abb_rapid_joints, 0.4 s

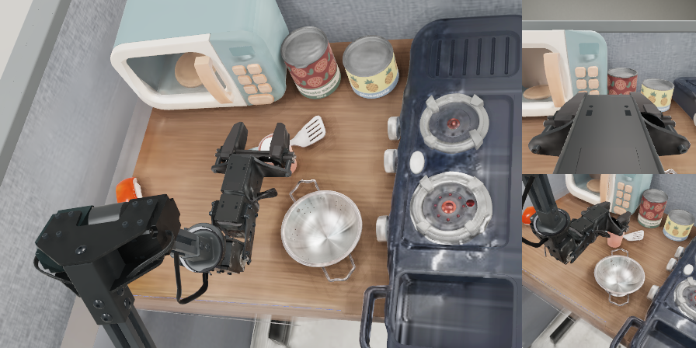R joints 11 26 49 13 -76 -1, 380 40 86, 100 -3 -3, -3 -100 0, 43. Camera -10 -266 762, 41 36 -83, 19 -93 -31
MoveAbsJ [11.0,26.4,48.6,12.9,-76.0,-0.8], vmax, fine, tool0;
g_MoveTo 43.1;

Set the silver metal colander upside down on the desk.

MoveAbsJ [2.8,9.8,55.0,-5.7,-51.9,5.4], vmax, fine, tool0;
g_MoveTo 30.3;
